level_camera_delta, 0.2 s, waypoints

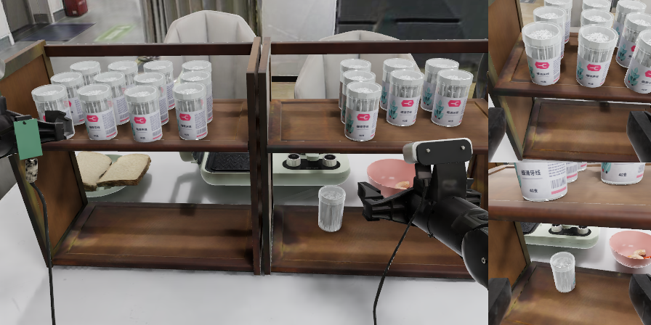R 212 372 556, -19 25 95, 98 6 18, 83. L -293 251 537, 4 37 93, 100 -1 -4, 83. Camera 604, -2 50 86, 100 3 0

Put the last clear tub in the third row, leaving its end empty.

R488537525507483500501 L500500500500500500501
